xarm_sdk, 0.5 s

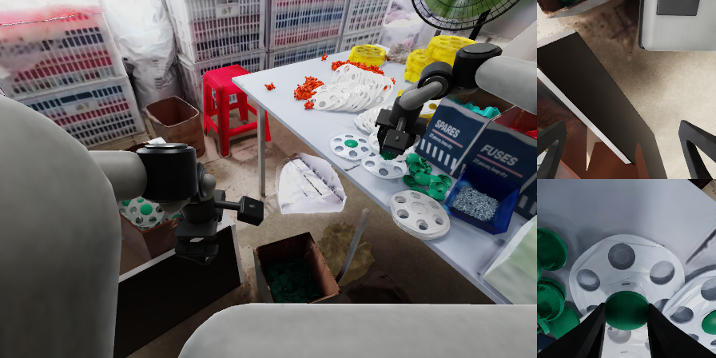R 566 -235 46, 0 -1 -100, 45 89 -1, 32. L 337 180 10, -3 0 -100, -100 -1 3, 89. Base. Camera 62 62 468, 70 0 -72, 0 -100 0
right.set_servo_cartesian([566.5, -234.8, 46.4, -179.5, 0.1, 153.4])
right.set_gripper_position(301)
left.set_servo_cartesian([337.5, 179.6, 10.2, 178.0, 0.0, -89.5])
left.set_gripper_position(840)
base.move(0.0, 0.0, 0.0)

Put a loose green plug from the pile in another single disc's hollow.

right.set_servo_cartesian([566.7, -233.9, 44.1, -179.4, 0.1, 153.5])
right.set_gripper_position(251)
left.set_servo_cartesian([337.6, 179.6, 10.3, 178.0, 0.0, -89.5])
